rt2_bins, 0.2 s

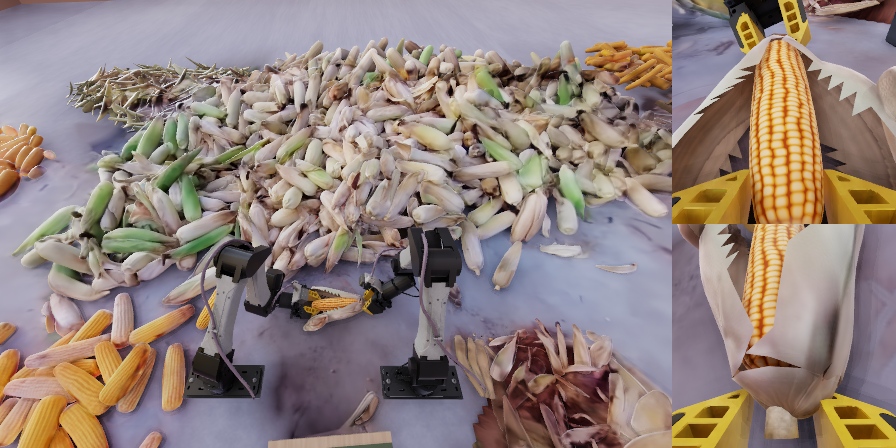R 248 -141 33, -23 76 -61, 92 -3 -39, 32. L 249 32 26, -5 -97 -24, -100 5 2, 37. Camera -126 -64 943, 63 3 -77, 1 -100 -3

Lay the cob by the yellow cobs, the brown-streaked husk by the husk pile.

0 128 128 125 128 127 127 255 128 132 124 128 128 128 255
